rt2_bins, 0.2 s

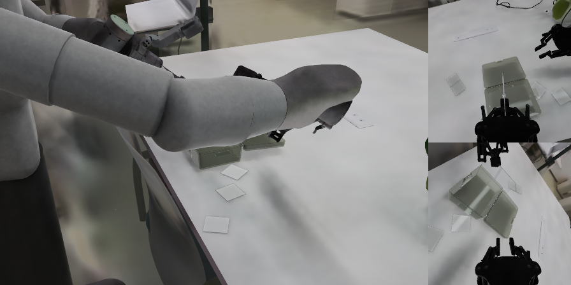R 561 -44 116, 11 78 -62, 70 38 60, 21. L 440 105 134, 74 -9 -66, -20 -97 -10, 1. Camera 82 -830 613, 34 79 -51, 92 -39 0

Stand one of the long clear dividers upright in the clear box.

0 128 128 128 128 128 128 177 126 131 122 120 146 148 255
